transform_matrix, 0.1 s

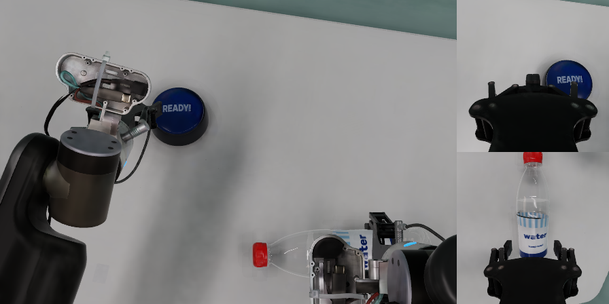R 439 -146 96, 31 3 -95, 95 9 31, 68. L 625 183 86, 70 4 -71, 7 -100 1, 0. Camera 252 11 820, 39 4 -92, 9 -100 -1
right matrix: -0.090 0.945 0.313 0.439 0.996 0.085 0.029 -0.146 0.001 0.315 -0.949 0.096; gripper: 0.068
left matrix: 0.711 0.072 0.700 0.625 0.058 -0.997 0.043 0.183 0.701 0.010 -0.713 0.086; gripper: 0.000

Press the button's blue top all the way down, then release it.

right matrix: -0.089 0.946 0.313 0.439 0.996 0.084 0.028 -0.146 0.000 0.314 -0.949 0.096; gripper: 0.069
left matrix: 0.725 0.073 0.685 0.637 0.056 -0.997 0.046 0.152 0.687 0.005 -0.727 0.078
